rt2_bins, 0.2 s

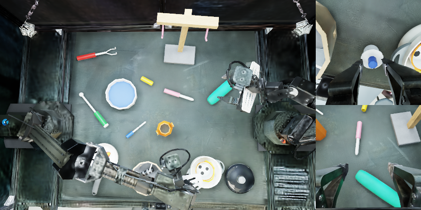R 135 -207 163, 16 62 -76, 97 -25 0, 64. L -207 -67 49, 0 0 -100, 34 -94 0, 30. Camera -3 -5 843, 11 3 -99, 1 -100 -3

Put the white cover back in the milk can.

0 128 128 128 128 128 128 0 128 128 128 128 128 128 157
